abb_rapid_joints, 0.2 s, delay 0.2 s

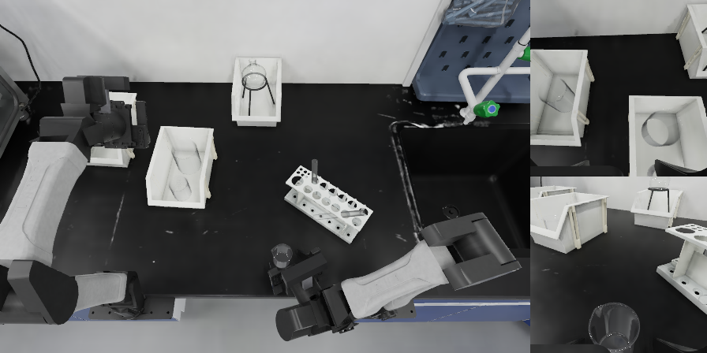R joints 106 70 15 -8 72 60, 95 -82 28, 88 40 -27, 42 -91 2, 74. L joints -1 73 74 -45 0 1, 334 287 209, 72 -2 -70, -3 -100 -1, 73. Camera -141 -31 827, 52 0 -86, 0 -100 0
T_ROB_R: MoveAbsJ [106.3,69.7,15.4,-8.3,72.5,60.3], vmax, fine, tool0;
T_ROB_R: g_MoveTo 74.0;
T_ROB_L: MoveAbsJ [-0.8,73.4,73.8,-44.6,0.5,0.9], vmax, fine, tool0;
T_ROB_L: g_MoveTo 73.0;

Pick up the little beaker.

T_ROB_R: MoveAbsJ [103.7,72.0,12.6,5.7,71.5,52.5], vmax, fine, tool0;
